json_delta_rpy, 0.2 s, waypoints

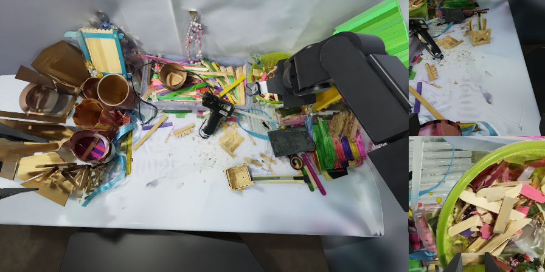R 592 -246 136, 28 -3 -96, 92 31 26, 15. L 320 229 219, 13 -93 -35, -99 -14 0, 86. Camera 314 -85 603, 27 3 -96, 15 -99 1

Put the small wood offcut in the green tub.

{"right": {"position": {"x": 27.7, "y": -16.7, "z": -17.3}, "rotation": {"roll": 1.1, "pitch": -1.1, "yaw": -2.3}, "grip": 0.12}, "left": {"position": {"x": -0.1, "y": -0.2, "z": -0.2}}}
